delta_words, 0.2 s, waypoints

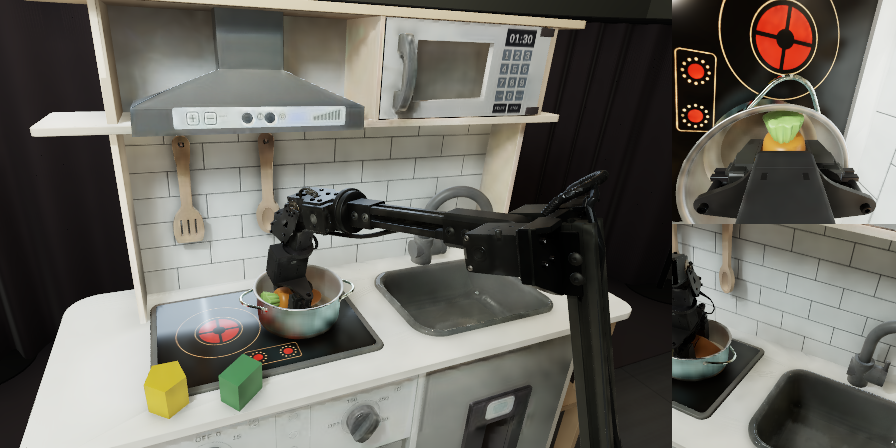R -52 326 514, -15 96 23, -48 -27 83, 36. Camera 351, 1 38 93, 100 -3 0

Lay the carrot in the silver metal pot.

R right 0 tipaway 0 open 14
